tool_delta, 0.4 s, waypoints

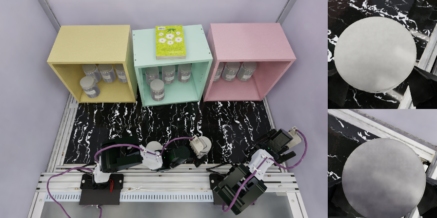R 523 914 288, 67 66 32, 43 0 -90, 86. L 174 919 293, 83 29 47, 49 1 -87, 86. Camera 974, -1 87 49, 100 1 0

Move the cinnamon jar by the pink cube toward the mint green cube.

R500500500500500500463 L500500500500500500463
